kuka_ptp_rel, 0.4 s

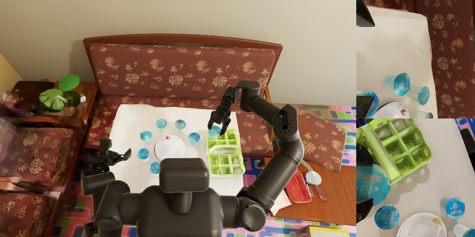R joints 64 -141 -52 -77 -29 -35 78, 456 -173 215, -23 12 -96, 47 88 0, 53. L joints 21 12 28 -153 -6 73 -49, 375 328 150, 78 -23 -58, -26 -96 3, 108. Camera -140 2 1232, 55 2 -84, 4 -100 0

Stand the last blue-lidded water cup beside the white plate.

R: PTP_REL {A1 -3.57, A2 1.07, A3 2.18, A4 -15.92, A5 0.06, A6 16.74, A7 -7.64}
R: GRIP(42.1)
